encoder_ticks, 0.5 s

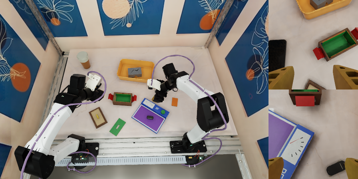R joints 19 91 63 -44 -28 -60, 299 -129 108, 11 54 -84, 99 -15 4, 77. L joints -17 58 52 -40 11 11, 274 192 200, 59 -38 -71, -53 -85 0, 51. Camera -172 -12 961, 51 0 -86, -2 -100 -2
2261,3083,2768,1548,1728,1364,77,1857,2703,2635,1596,2170,2176,51

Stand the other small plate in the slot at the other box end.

2130,3055,2720,1476,1711,1220,78,1857,2703,2635,1596,2170,2176,51
